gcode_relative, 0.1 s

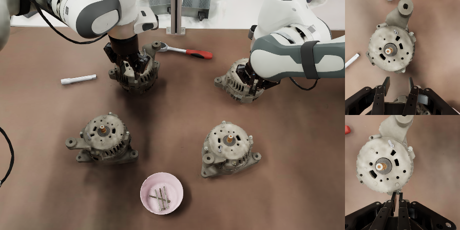R 590 -236 129, 0 -1 -100, -33 -94 1, 10. L 623 142 163, 0 0 -100, -41 -91 0, 46. Camera 0 0 911, 53 1 -84, 2 -100 0

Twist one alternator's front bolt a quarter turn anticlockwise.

T1 G91 G1 X0.0 Y0.0 Z0.0 A0.0 B0.0 C0.0 S0.5
T2 G91 G1 X-0.9 Y-2.5 Z-3.8 A0.0 B0.0 C0.9 S12.8
